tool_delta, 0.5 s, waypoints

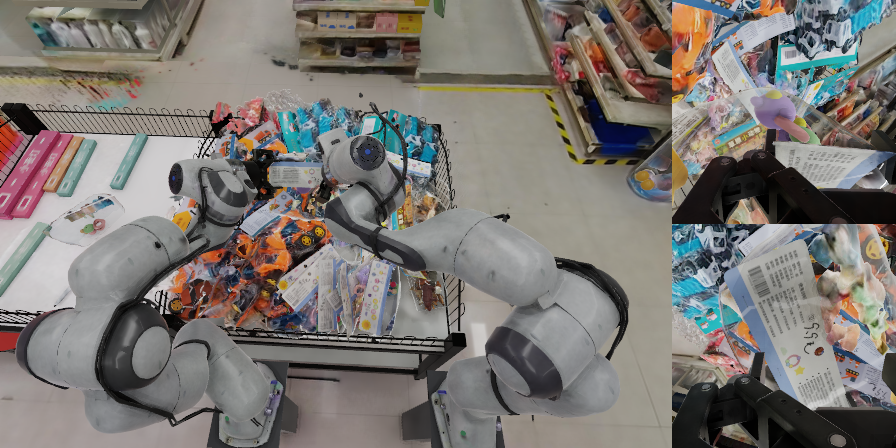R -35 812 628, -26 84 48, -36 38 -85, 88. L -172 860 683, 53 65 54, 2 -65 76, 72. Camera 1343, -1 86 51, 100 1 0

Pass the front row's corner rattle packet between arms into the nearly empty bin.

R672444464483495566499 L623553354480544455460
